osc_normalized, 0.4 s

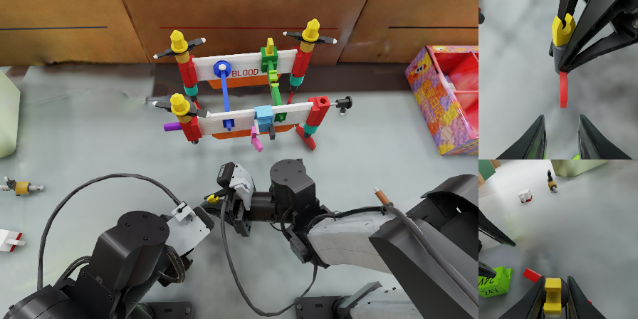R 211 65 72, 15 95 -29, 94 -22 -25, 19. L 162 115 92, 57 -23 -79, -69 -66 -31, 30. Camera 80 6 553, 43 -1 -90, -3 -100 0

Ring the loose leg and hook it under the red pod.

[0.000, 0.000, 0.000, 0.000, 0.000, 0.000, 1.00, 0.025, -0.011, -0.065, -0.004, -0.003, -0.003, 0.39]
